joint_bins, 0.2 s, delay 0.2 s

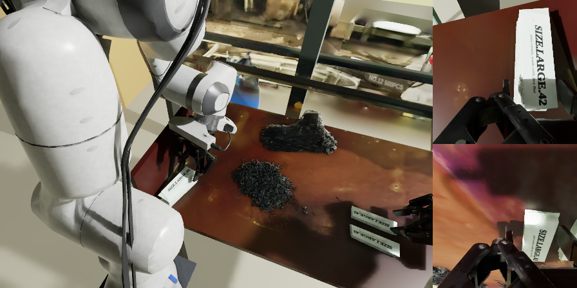R joints 76 -39 -114 -152 -10 152 -111, 375 -321 28, 9 56 -83, -99 13 -2, 54. L joints -2 8 2 -148 9 125 6, 297 280 47, -51 15 -85, 26 96 1, 57. Camera -119 12 731, 61 25 -75, 37 -93 -1

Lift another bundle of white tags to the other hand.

120 129 145 123 134 131 140 209 128 129 128 128 128 128 128 0
